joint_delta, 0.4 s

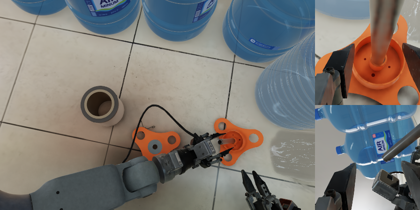R joints -69 46 -19 55 112 -29 -72, 325 -231 188, 68 73 5, -12 17 -98, 45. L joints 58 -80 29 -61 -24 -16 -2, 395 -172 100, 65 -68 -33, -67 -72 18, 46. Camera 290 28 772, 18 7 -98, 41 -91 1

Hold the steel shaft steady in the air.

R500500500500500500500499 L474488534535477471489456
